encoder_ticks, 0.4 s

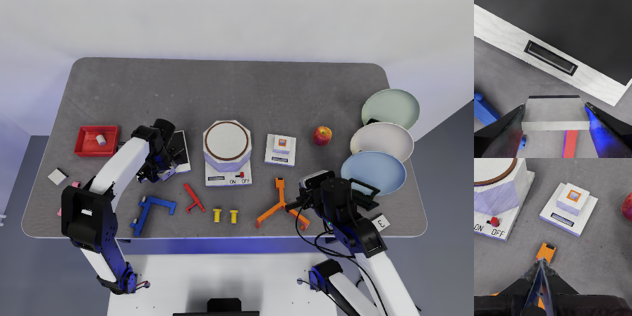R joints 21 47 52 -48 1 -1, 244 -217 210, 67 24 -70, 33 -94 0, 0. L joints -17 107 83 -63 0 -59, 339 194 69, 1 0 -100, 67 -74 0, 52. Camera -1 -6 942, 41 -4 -91, -2 -100 3
2292,2578,2637,1503,2064,2040,0,1859,3268,2987,1332,2043,1378,52

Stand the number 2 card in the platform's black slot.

2292,2578,2637,1503,2064,2040,0,1915,3322,3048,1325,2047,1756,11
